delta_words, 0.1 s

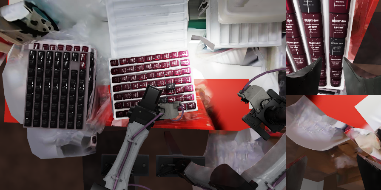R 393 658 -68, -1 100 -2, 69 2 73, 87. L -34 789 -38, 18 98 4, 12 2 -99, 35. Camera 939, -6 100 4, 100 6 0

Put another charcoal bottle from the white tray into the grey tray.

R right 0 tipaway 0 open 1 L down 9 near 5 tipnear 1 tipleft 2 close 1
